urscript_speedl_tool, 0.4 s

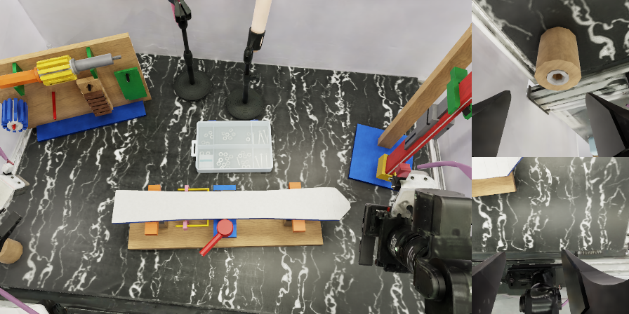R 269 648 120, 4 87 48, 100 0 -9, 60. L -532 786 162, -2 100 3, 82 3 -57, 80. Camera 893, 1 91 41, 100 -1 0

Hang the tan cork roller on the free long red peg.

speedl(in_tool([0.000, 0.000, 0.000, 0.00, 0.00, 0.00]), a=5) # right
rq_move(87) # right
speedl(in_tool([-0.001, -0.002, -0.001, 0.01, 0.01, 0.01]), a=5) # left
rq_move(32) # left
